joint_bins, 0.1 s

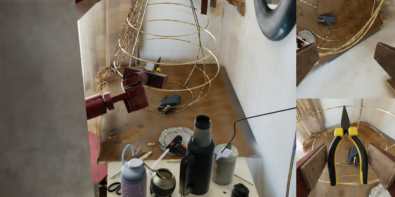R joints -8 88 42 -80 82 70 -58, 307 99 221, -26 85 -45, 96 25 -8, 50. L joints -122 109 127 -113 -25 -71 42, 378 385 404, -1 -2 -100, -3 100 -2, 74. Camera 1057 -1087 1084, -45 69 -57, 84 54 0

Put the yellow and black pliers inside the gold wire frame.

126 130 129 131 129 127 125 33 128 128 128 128 128 128 128 255
